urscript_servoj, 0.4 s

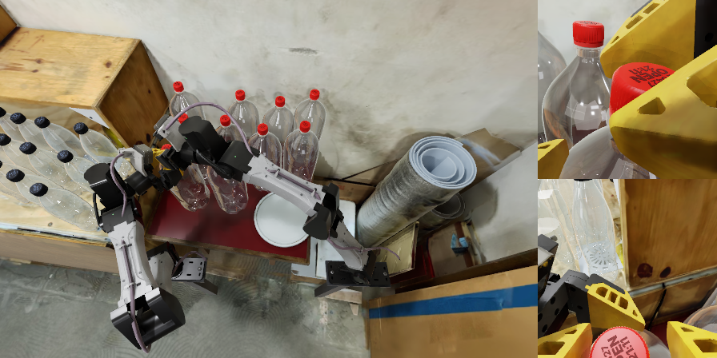R joints 66 131 142 -31 -1 -1, 264 281 342, 36 86 -35, 92 -39 0, 45. L joints 30 42 34 -6 67 5, 258 284 294, 80 -60 -10, -58 -80 13, 72. Camera -145 -4 913, 49 0 -87, 2 -100 1
servoj([1.1476, 2.2870, 2.4738, -0.5477, -0.0212, -0.0137]) # right
rq_move(133) # right
servoj([0.5240, 0.7263, 0.5989, -0.1097, 1.1648, 0.0815]) # left
rq_move(60) # left

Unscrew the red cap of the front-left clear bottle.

servoj([1.1593, 2.2645, 2.4855, -0.5631, -0.0001, -0.0084]) # right
rq_move(129) # right
servoj([0.5167, 0.7307, 0.5988, -0.1383, 1.1499, 0.0867]) # left
rq_move(67) # left
